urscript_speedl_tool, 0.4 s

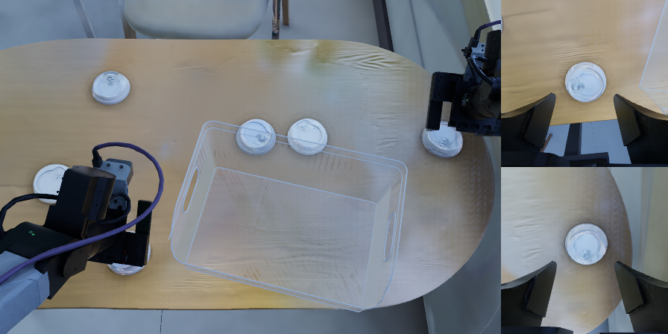R 386 778 464, 6 88 47, 99 0 -13, 87. L -227 778 238, 7 87 48, 99 0 -15, 87. Camera 848, 0 90 44, 100 0 0

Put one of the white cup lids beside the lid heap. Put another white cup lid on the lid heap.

speedl(in_tool([-0.001, -0.001, 0.001, 0.00, -0.01, 0.00]), a=5) # right
rq_move(0) # right
speedl(in_tool([0.000, 0.000, 0.000, 0.00, 0.00, 0.00]), a=5) # left
rq_move(0) # left
